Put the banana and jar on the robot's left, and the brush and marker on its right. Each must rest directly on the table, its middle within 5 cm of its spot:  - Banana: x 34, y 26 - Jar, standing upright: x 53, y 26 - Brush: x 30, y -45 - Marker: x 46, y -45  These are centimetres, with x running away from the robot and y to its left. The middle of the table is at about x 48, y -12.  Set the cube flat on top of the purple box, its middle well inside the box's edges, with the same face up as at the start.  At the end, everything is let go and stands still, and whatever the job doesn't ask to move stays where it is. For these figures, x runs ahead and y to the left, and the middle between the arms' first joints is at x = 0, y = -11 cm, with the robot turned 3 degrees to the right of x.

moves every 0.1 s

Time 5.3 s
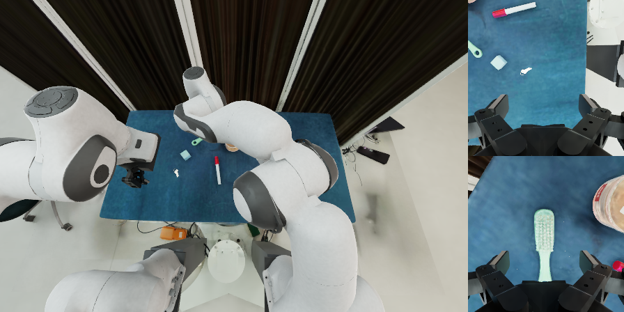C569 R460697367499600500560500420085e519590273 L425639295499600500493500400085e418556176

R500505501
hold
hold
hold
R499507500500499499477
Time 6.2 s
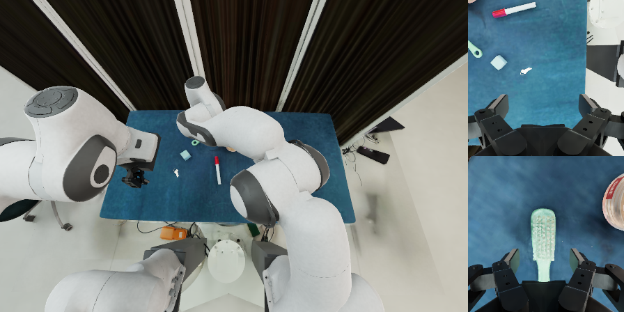C569 R459709367500600500561500420062e517596275 L425639295499600500493500400085e418556176

R499518501
R499508501
R500506501
R500504501
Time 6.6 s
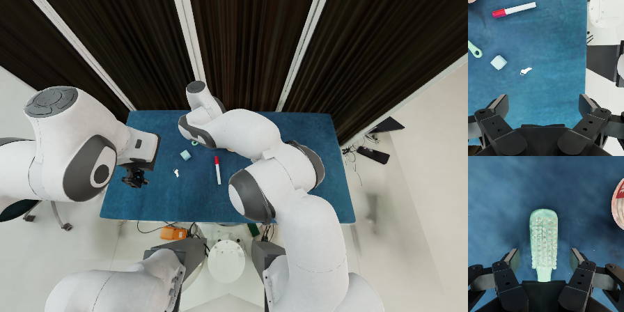C569 R459713367500600500561500421062e516598276 L425639295499600500493500400085e418556176

hold
hold
hold
hold
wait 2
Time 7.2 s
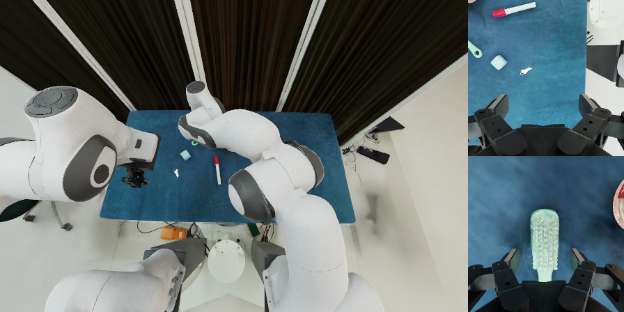C569 R459713367500600500561500421062e516599276 L425639295499600500493500400085e418556176

R501500500500500500460
R501500500500500500460
R500499500500500500460
R500499499500500501460
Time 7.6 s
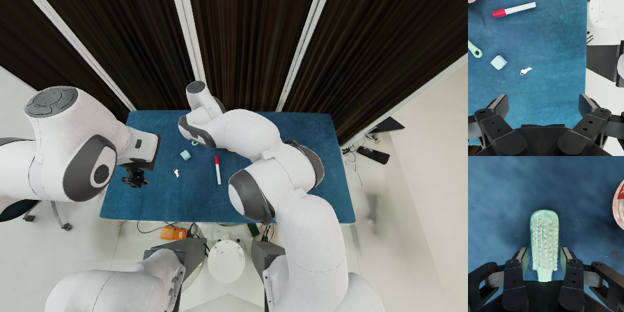C569 R459713367500600500561500421036e516599276 L425639295499600500493500400085e418556176

R500499499500500501460
R500500499500500501468
R499495500500500500470
R499490500500500500470
